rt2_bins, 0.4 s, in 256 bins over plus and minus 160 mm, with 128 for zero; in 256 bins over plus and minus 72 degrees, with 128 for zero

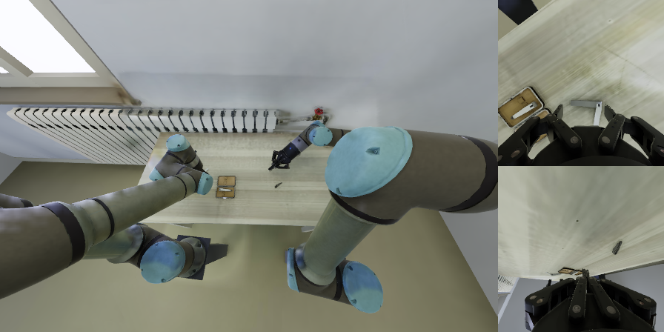R 445 -50 77, -47 67 -57, -82 -57 0, 0. L 387 330 36, 0 0 -100, 51 86 0, 88. Camera 79 9 770, 47 8 -88, 9 -99 -4

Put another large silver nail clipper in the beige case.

0 128 128 128 128 128 128 255 128 129 124 128 128 128 0
